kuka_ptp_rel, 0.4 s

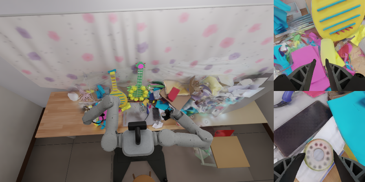R joints 4 8 -42 -112 47 21 23, 308 -318 41, 34 36 -87, 72 -69 0, 54. L joints 161 95 -34 -119 165 -51 -76, 360 372 160, 57 -24 -79, -38 -92 1, 23. Camera -110 0 1374, 49 -1 -87, -5 -100 -2

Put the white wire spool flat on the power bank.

R: PTP_REL {A1 -0.11, A2 0.05, A3 0.18, A4 0.09, A5 -0.06, A6 -0.35, A7 0.18}
R: GRIP(67.5)
L: GRIP(23.7)
